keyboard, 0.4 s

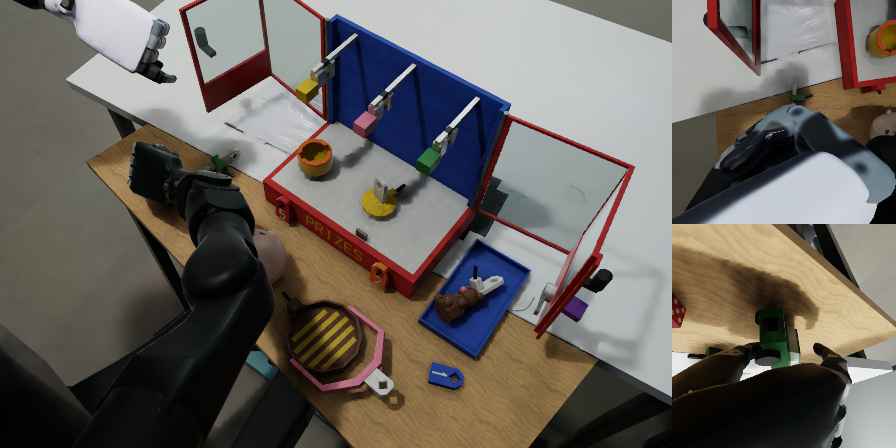R -302 794 605, 0 82 57, -99 -9 12, 51, tips -22 99 166, -25 168 181, -27 98 112, -47 103 114, -63 103 107. L -257 588 649, 20 97 16, 68 -2 -73, 31, tips 48 108 158, 49 163 163, 42 111 102, 62 113 95, 78 117 89. Camera 821, 0 84 54, 100 0 0

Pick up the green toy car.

R> f1 s1 L> x3
